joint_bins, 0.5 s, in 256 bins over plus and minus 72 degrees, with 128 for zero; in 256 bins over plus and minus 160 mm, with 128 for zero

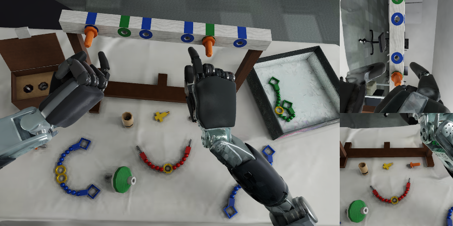R joints -56 -24 28 -108 79 40 20, 448 -67 339, 96 25 -11, 12 0 99, 40, tips 9 11 127, 9 80 144, -2 35 87, -18 32 83, -36 29 82. L joints -70 62 -46 -109 -105 3 -15, 444 115 354, 98 -19 4, -20 -95 22, 27, tips -8 11 126, -5 68 144, 4 34 85, 21 31 80, 37 31 78. Camera 154 1 757, 40 -7 -91, -1 -100 7

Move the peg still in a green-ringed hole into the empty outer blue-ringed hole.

131 130 114 131 127 117 132 79 128 129 128 128 125 128 128 128 128 128 128 128 128 128 128 141 106 143 130 156 154 136 115 128 126 128 128 130 128 128 128 128 128 128 128 128 128 128
